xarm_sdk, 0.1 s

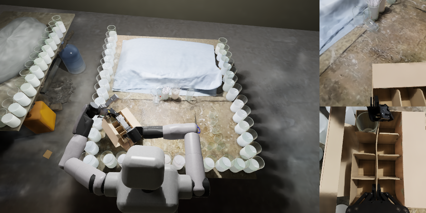R 375 186 148, 37 31 -88, 64 -77 0, 1. L 532 278 147, 36 -44 -82, -77 -64 0, 1. Camera -105 -32 1320, 52 -1 -85, 3 -100 2
right.set_servo_cartesian([375.3, 185.9, 147.6, 180.0, -28.7, 39.9])
right.set_gripper_position(16)
left.set_servo_cartesian([531.8, 278.0, 147.1, -179.8, -34.6, -50.6])
left.set_gripper_position(16)

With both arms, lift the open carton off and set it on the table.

right.set_servo_cartesian([376.5, 180.7, 147.5, 180.0, -28.6, 40.0])
right.set_gripper_position(0)
left.set_servo_cartesian([533.7, 273.5, 147.2, -179.7, -34.7, -50.6])
left.set_gripper_position(0)
